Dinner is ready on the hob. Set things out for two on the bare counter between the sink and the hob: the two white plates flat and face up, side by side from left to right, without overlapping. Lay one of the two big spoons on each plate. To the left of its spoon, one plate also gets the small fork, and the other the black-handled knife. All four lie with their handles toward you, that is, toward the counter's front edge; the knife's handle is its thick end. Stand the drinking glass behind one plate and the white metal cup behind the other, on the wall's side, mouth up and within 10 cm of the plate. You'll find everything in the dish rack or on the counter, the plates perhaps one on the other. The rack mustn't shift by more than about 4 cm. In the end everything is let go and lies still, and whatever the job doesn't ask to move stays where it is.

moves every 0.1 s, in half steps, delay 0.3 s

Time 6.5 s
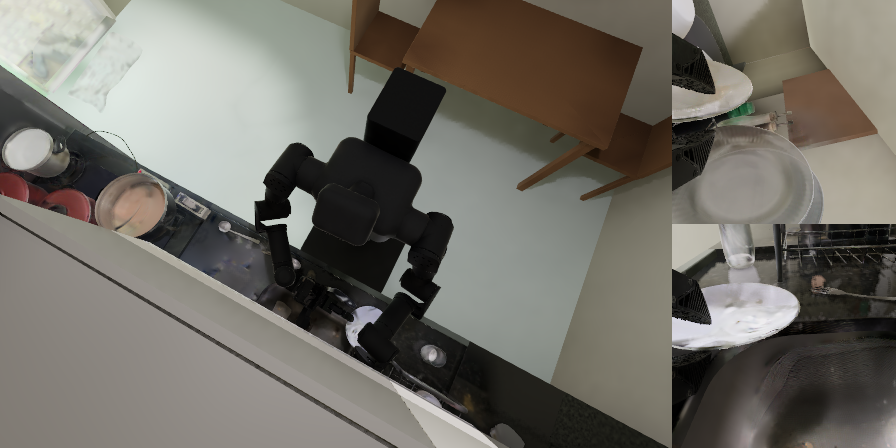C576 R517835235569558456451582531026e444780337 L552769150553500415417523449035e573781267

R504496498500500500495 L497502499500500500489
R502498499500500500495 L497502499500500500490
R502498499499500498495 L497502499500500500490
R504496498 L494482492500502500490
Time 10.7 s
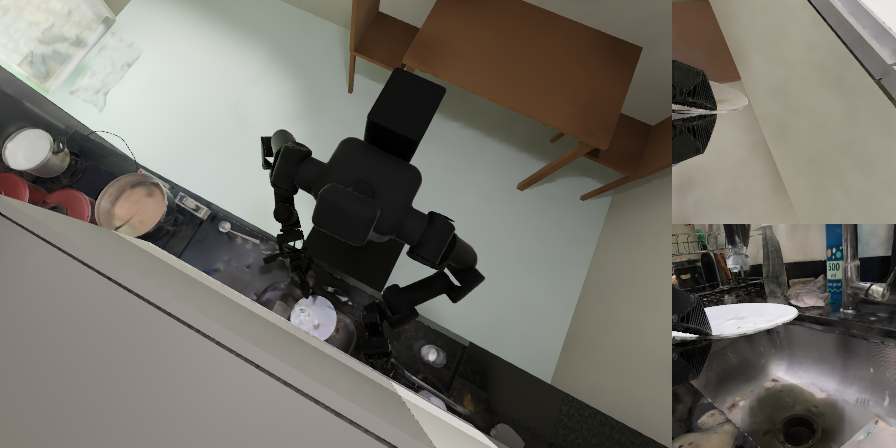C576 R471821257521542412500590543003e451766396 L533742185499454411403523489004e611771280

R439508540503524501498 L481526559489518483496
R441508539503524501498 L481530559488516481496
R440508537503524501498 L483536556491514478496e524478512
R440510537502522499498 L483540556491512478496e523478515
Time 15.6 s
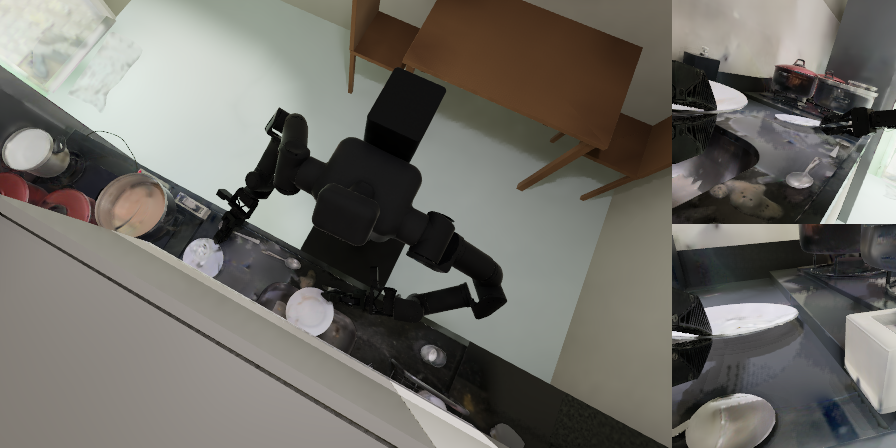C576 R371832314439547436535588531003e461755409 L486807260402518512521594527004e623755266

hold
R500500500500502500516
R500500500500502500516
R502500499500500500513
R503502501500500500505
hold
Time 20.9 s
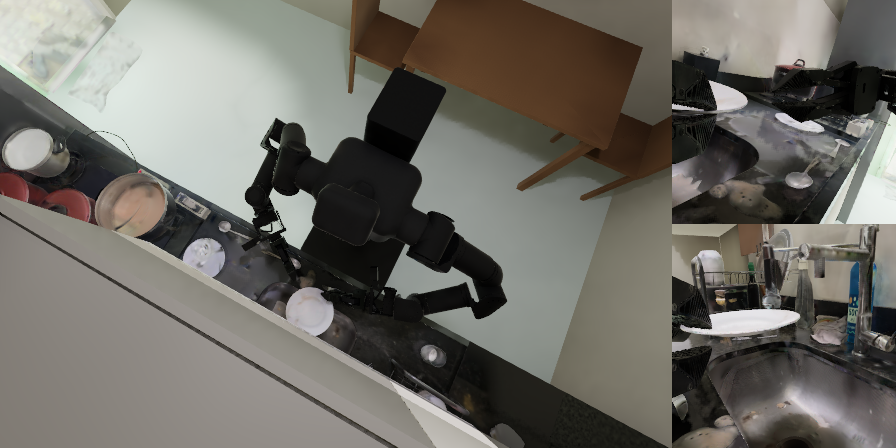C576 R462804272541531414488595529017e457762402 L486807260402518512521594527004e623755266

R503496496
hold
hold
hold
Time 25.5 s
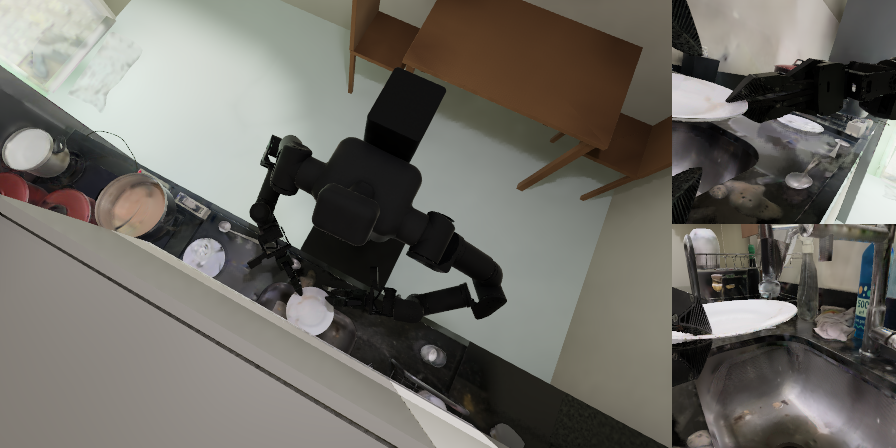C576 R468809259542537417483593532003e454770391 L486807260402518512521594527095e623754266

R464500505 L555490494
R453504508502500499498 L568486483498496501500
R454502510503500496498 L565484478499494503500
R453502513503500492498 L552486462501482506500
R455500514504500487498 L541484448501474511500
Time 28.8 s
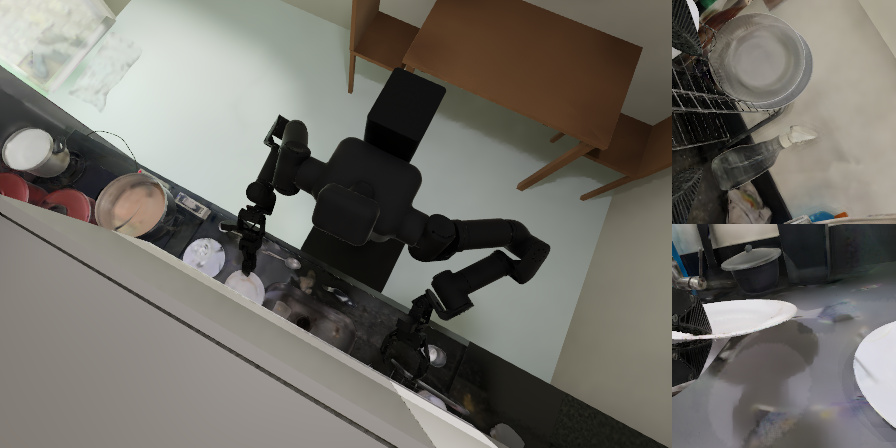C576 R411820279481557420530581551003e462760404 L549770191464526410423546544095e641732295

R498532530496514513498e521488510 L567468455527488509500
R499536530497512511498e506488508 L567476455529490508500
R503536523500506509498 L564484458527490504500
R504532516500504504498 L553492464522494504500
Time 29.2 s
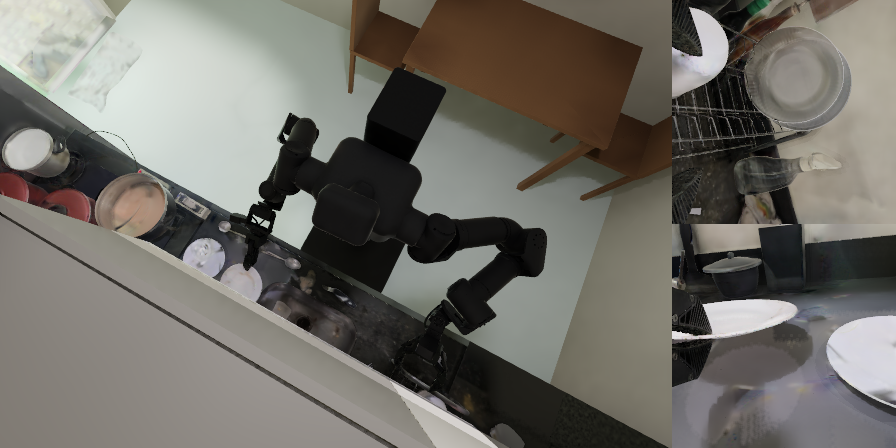C576 R409824285466550421525586543003e471759406 L561767185470545416416529546095e640734296

R501524511499504503498 L542496472518496504500
R500512504e479496504 L528496484510496502500
R501510502e470494507 L520498487507498501500
R506512499 L519502488510500502500
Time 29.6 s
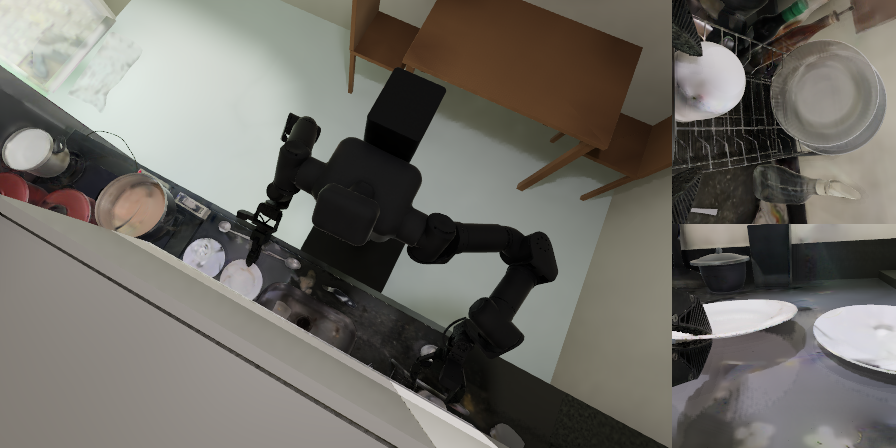C576 R408830289459547422523588541003e472758406 L572766179471560426413516547095e641731288

R504514500 L520502487510500502500
R500510500 L517500489507498501500
R500508500 L514502493507498501500
R500508500e483498502 L514502493507500501500
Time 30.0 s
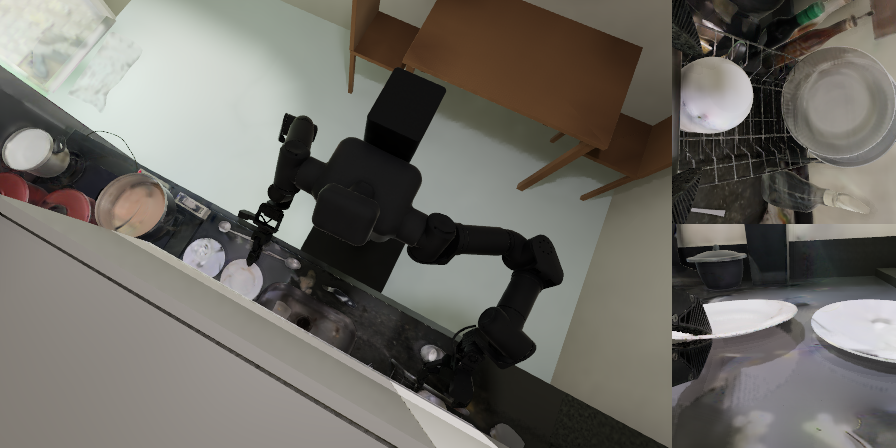C576 R408832290458546422523589540003e470758407 L576767176471565430412511547095e641729285

R502508499e481498503 L514502493507500501500
R502508499 L514502493507498501500
R503506501 L509500495
L504498498
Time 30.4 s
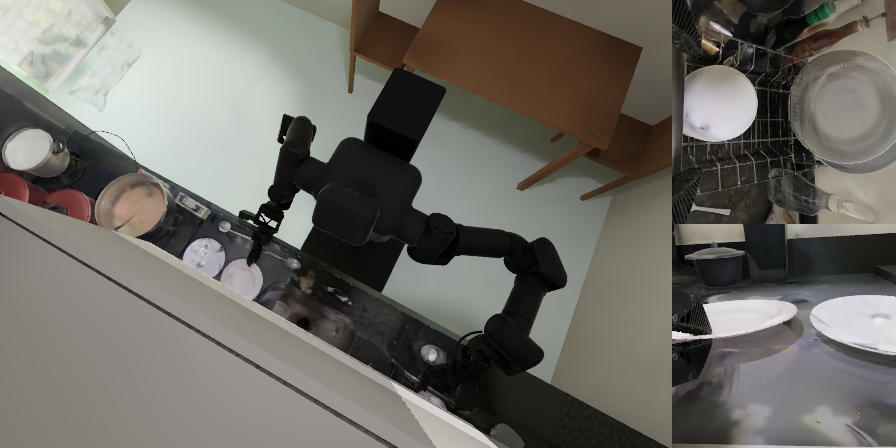C576 R408833290458546422523589540003e468758407 L579768175471569434412508547095e641727282

hold
hold
R501502502501498502516
R501502502501500502516
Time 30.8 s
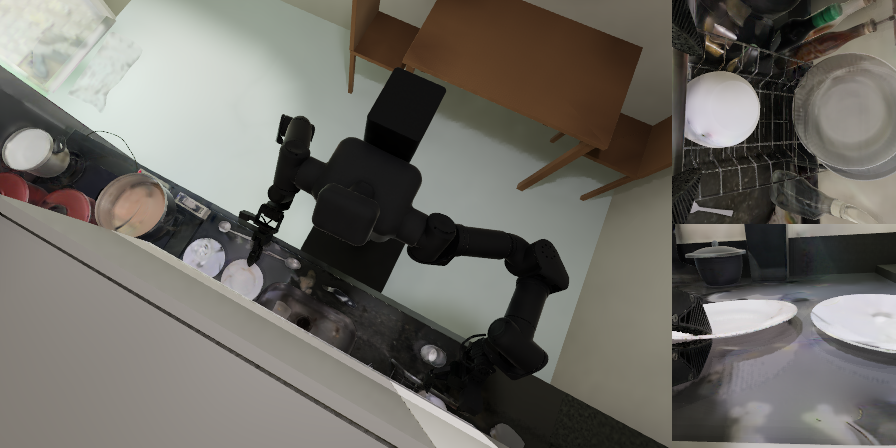C576 R408834290458546422523589540003e467758407 L580768175471571436412506547095e641726281

R501502502500500500513
R503502501500500500505
hold
hold
hold
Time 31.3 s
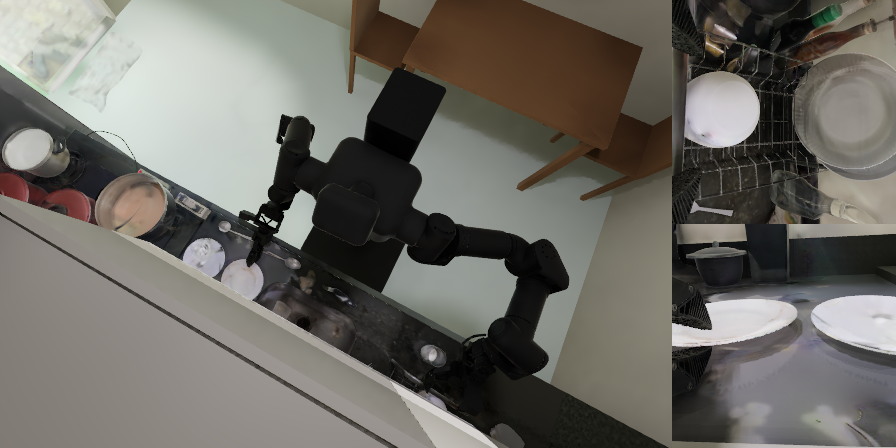C576 R408834290458546422522589540017e467758407 L580768175471571436412506547095e641726281

hold
R509492518
R517482534
R522476543
R523476545
R521476545506500499500
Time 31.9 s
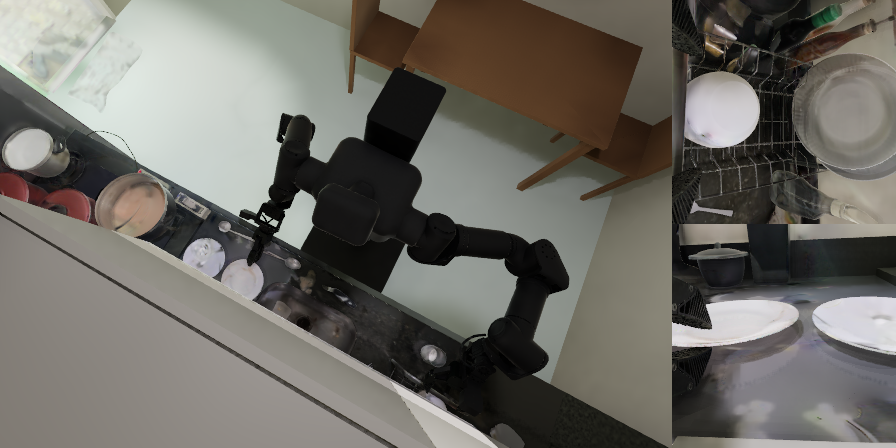C576 R410833291458546422522589540017e468756408 L580768175471571435412506547095e641726281

R516476545513500500500
R504476534525500501500e493454526
R495478525535500498500e482468518
R491474513536500500500
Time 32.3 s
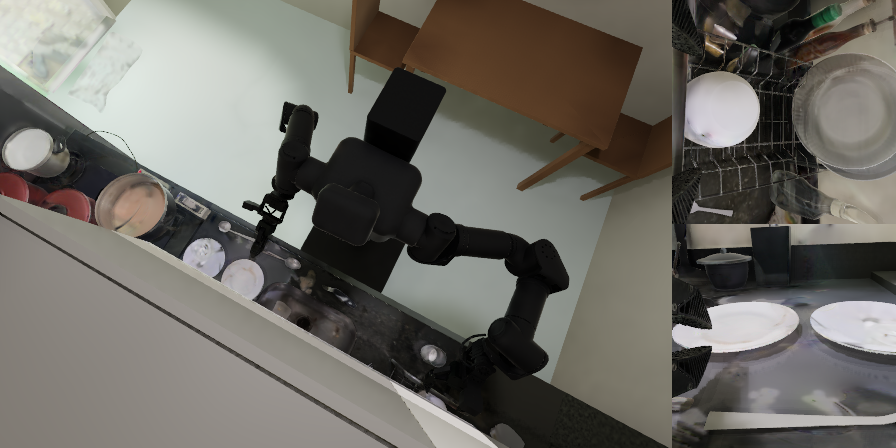C576 R414828300458548423522588543017e471748414 L580768175471571435412506547095e641726281

R488474511535500502500
R487480509532502502500
R484482508533502503500
R483486511533504503500
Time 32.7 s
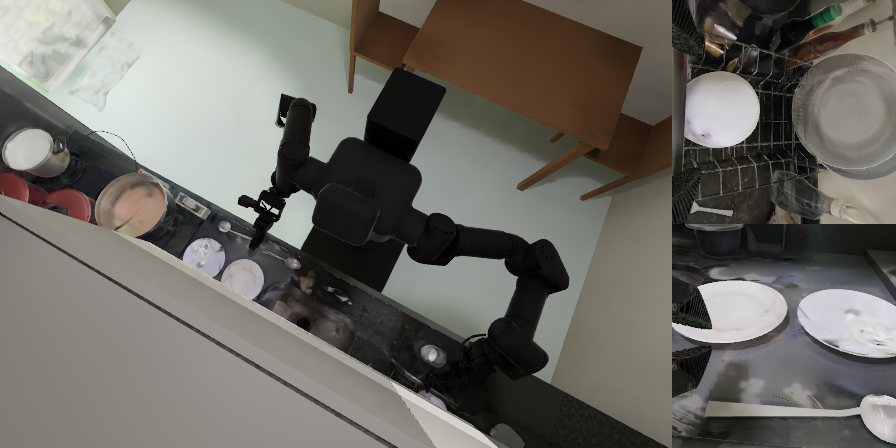C576 R413825306457566438523574563017e469742417 L580768175471571435412506547095e641726281

R482490509531506504500
R480496510531508504500
R480500510530508505500
R471504515530508505500
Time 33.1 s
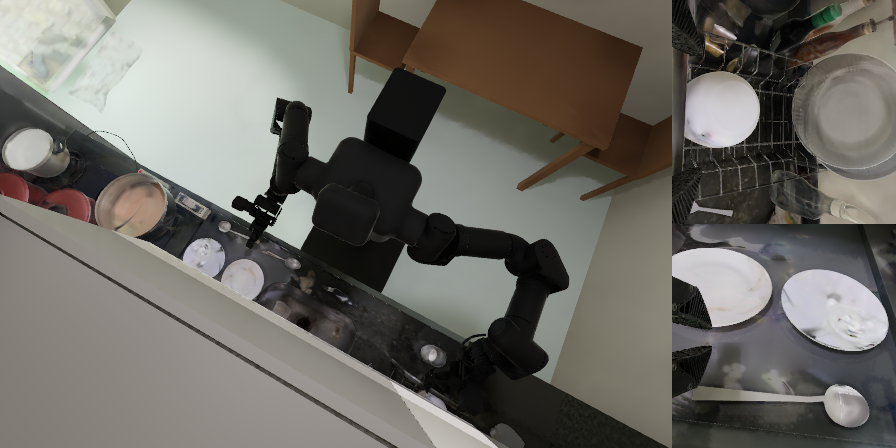C576 R409823311455579459524555580017e465746415 L580768175471571435412506547095e641726281

R464510523532508502500
R455510525529506499500
R447510529523504497500
R447510532518502495500
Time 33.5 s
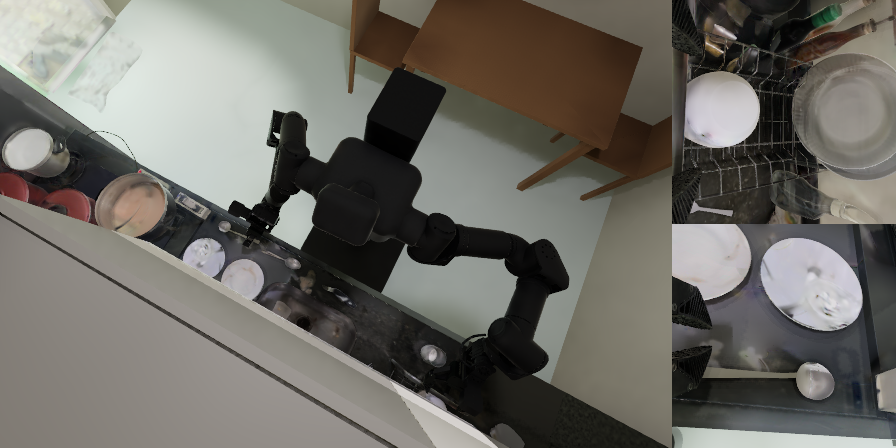C576 R405824316451586483529534589017e460754409 L580768175471571435412506547095e641726281

R453508526512500494500
R460506523509500495500
R475500513
R481502512504500498500
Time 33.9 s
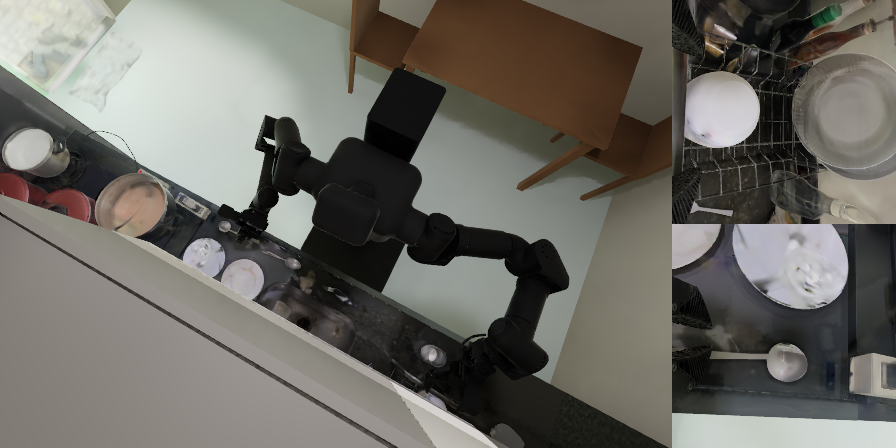C576 R397827322455589498533519593017e451757405 L580768175471571435412506547095e641726281

R484504513504500495500
R480502514505500497500e470482502
R483502511e468480503
R485502510504498498500
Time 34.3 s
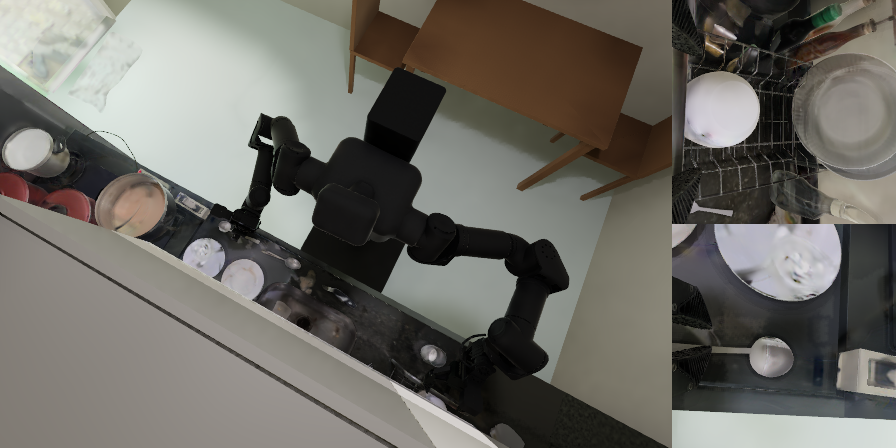C576 R392828325457590501533515593017e447755405 L580768175471571435412506547095e641726281

R488504511504500495500
R485502510
R487502509
R491500505e483486502
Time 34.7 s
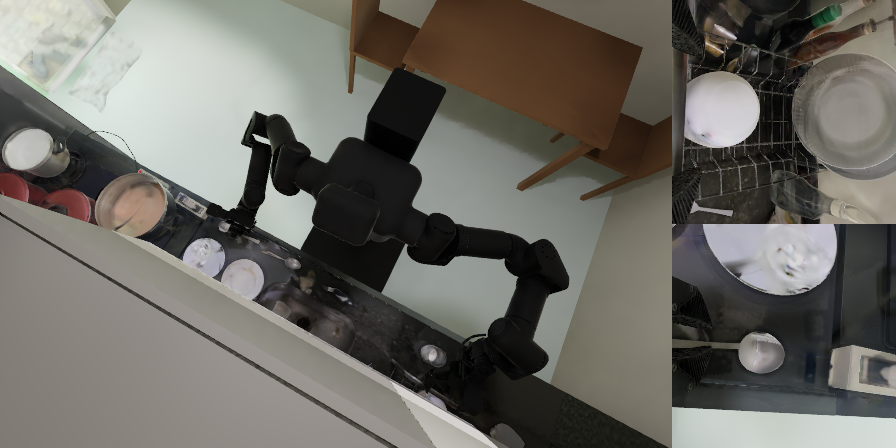C576 R390829327459591503533512594017e442752405 L580768175471571435412506547095e641726281

Re484488499
hold
hold
hold
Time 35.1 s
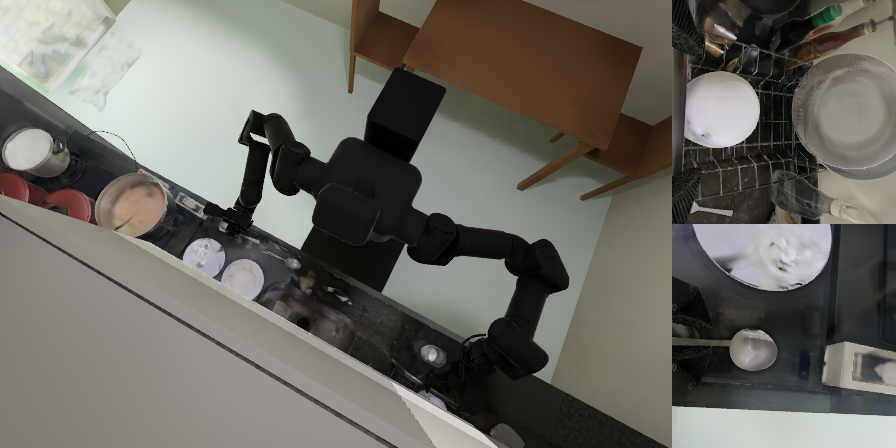C576 R387829329460592504534511593017e440750405 L580768175471571435412506547095e641726281

R503508501502500499511 L494518483502500504500
R504518500502500499511 L487534466504500507500
R502512499500500500509 L493530477505500504500
R500510500 L494526480505500504500
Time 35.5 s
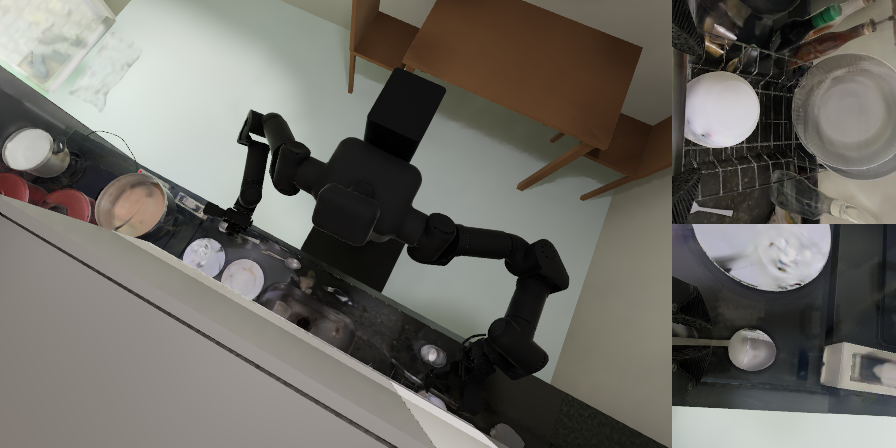C576 R388830329460592504534510594018e439750405 L580769174470570435412506547095e641726280

R500512500500502500500e487494496 L493526477
R501514502e482494496 L494530476503500505500
R499508498 L496518488
R500510500500502500500 L499514489
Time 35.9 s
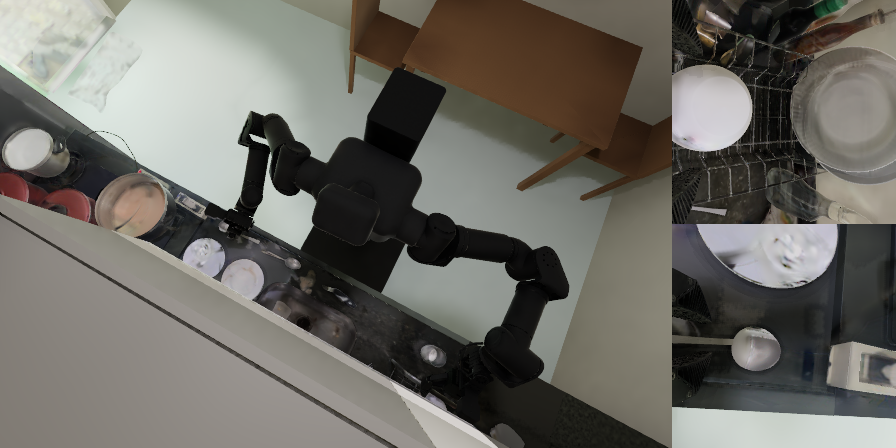C576 R388832329460592504534510594027e439750405 L577774169468571437412502547095e640725277

R500512500 L495514487
R500512500 L496516488
R500506500e492498497 L499510494
R500506500e489496497 L498510492
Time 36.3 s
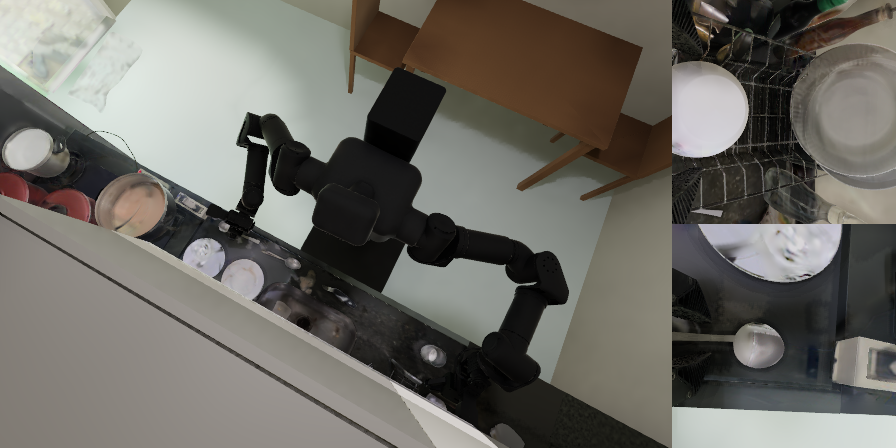C576 R389835329461592505535510593028e438750404 L576777166466571438412499548095e640725274

R500510500500502500500 L497510490
R500512500 L495512491
R499510498 L497512490
R497506499 L501508493
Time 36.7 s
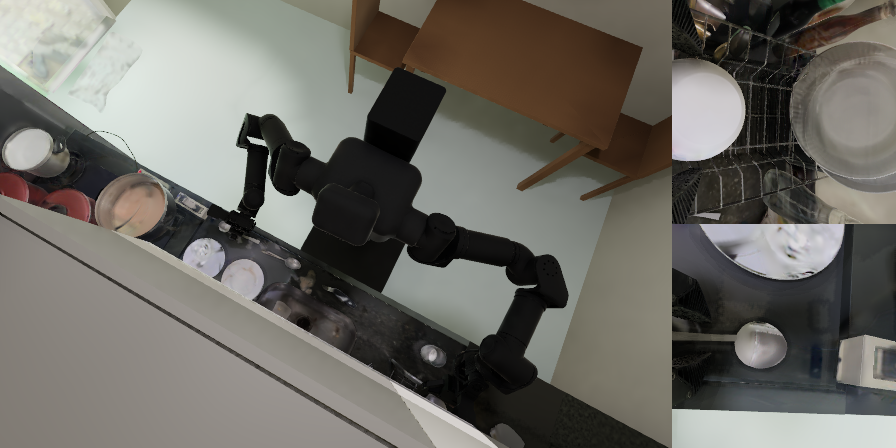C576 R389837329461592505535510593028e437750404 L575779164466571438412499547095e639724272

L501506497
L502502499
R501504502
R501504502
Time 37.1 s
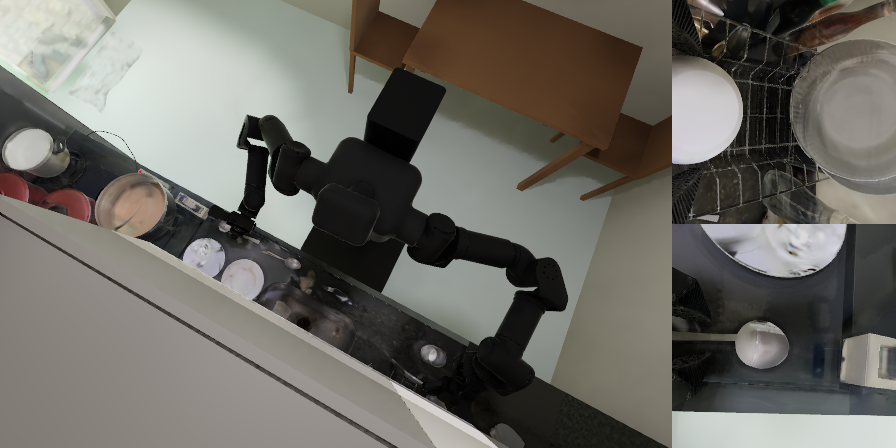C576 R389838329461592505536510593029e437751403 L575781163466571438412499548095e639724271

R501504502
R502504504
R502504504
R502502504e493496499
R502502504
R502504504
R501504502
hold
R501502502500502500471 L500500500500500500460
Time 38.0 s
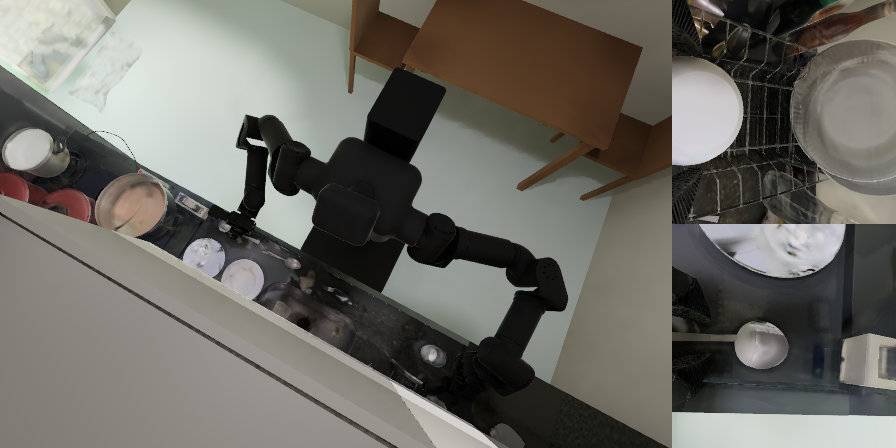C576 R388838329460592505536510593029e436751403 L575781163466571438412499547095e639724271

R502502504500500500471 L500500500500500500460
R503504501500500500479 L500500500500500500460
R504504500501500497494 L500502500500500500460
R505504502501500497494 L500500500500500500460
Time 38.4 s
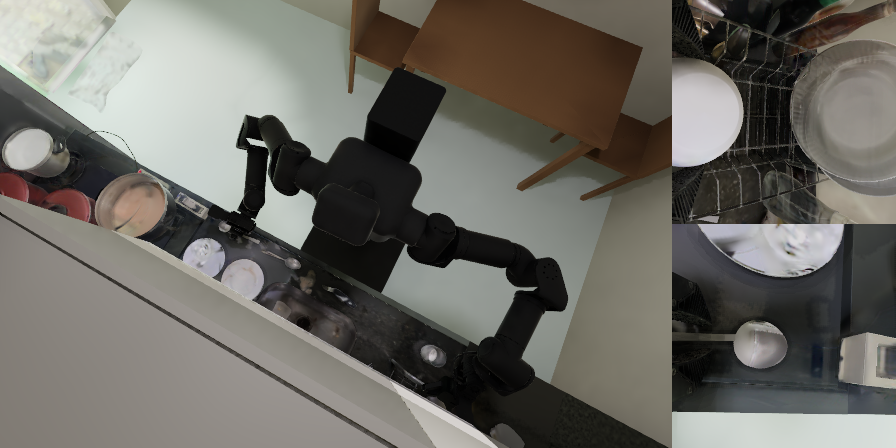C576 R388838329460592505536510593014e436751403 L575781163466571438412499547090e639724271

R504504503500500500494
R506490499496502505494 L499482498495500503490
R510478497494504510494 L498462496489500505490
R509466495491504513494 L495440494482500509490
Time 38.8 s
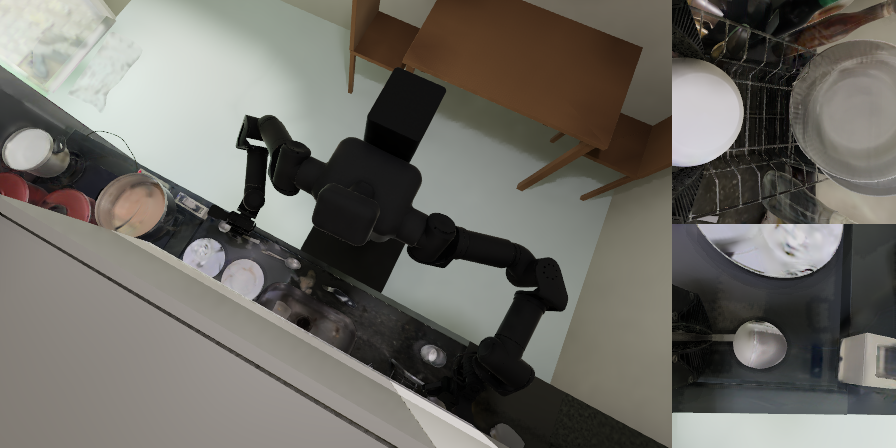C576 R388838329460591505537510592007e437751403 L575781163466570438412499547090e639724272

R509466495491504513494 L495432494479500511490
R509466495491504513494 L495430494477500512490
R509466495491504513494 L495430494475500513490
R505478497495504507494 L494454496484500508490
